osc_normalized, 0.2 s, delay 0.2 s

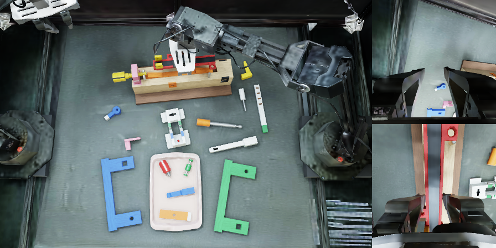R 225 -9 129, 0 0 -100, -99 -11 0, 26. L 274 298 228, 9 -5 -99, 27 -96 8, 29. Camera -180 -17 993, 25 -1 -97, 1 -100 1

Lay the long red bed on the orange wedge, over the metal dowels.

[-0.012, 0.011, -0.011, -0.001, -0.004, -0.003, 1.00, 0.000, 0.000, 0.000, 0.000, 0.000, 0.000, 0.03]
